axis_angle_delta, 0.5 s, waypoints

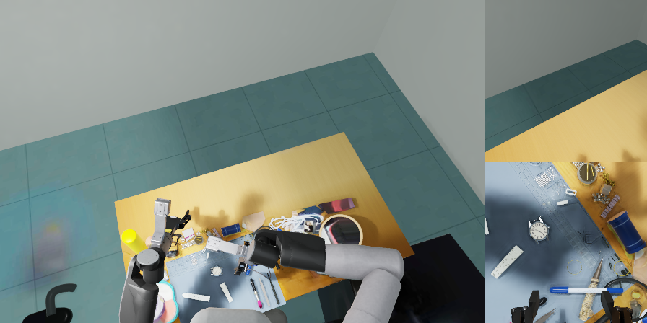R 325 -5 139, 15 21 -97, 95 -30 8, 70. L 470 219 190, 82 -11 -57, -15 -99 -2, 70. Camera 65 3 1325, 47 -1 -88, 1 -100 2

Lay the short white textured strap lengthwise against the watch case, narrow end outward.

right position: -3.4 6.5 -0.6; rotation: -0.44 0.30 0.85 21.0
